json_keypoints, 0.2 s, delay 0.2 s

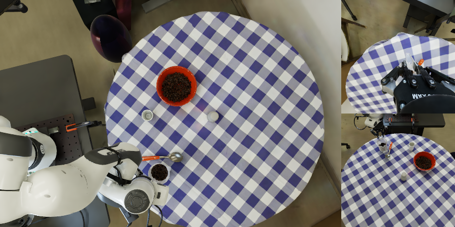R 376 -209 80, 0 0 -100, -30 95 0, 25. Camera 512 -52 1332, 1 6 -100, 97 -25 0
{"arm": {"points": [375.5, -209.2, 199.6, 382.5, -230.4, 79.6, 369.0, -187.1, 79.7]}}

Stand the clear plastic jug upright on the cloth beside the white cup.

{"arm": {"points": [376.4, -212.5, 214.4, 380.0, -221.6, 94.4, 373.6, -202.5, 94.5]}}
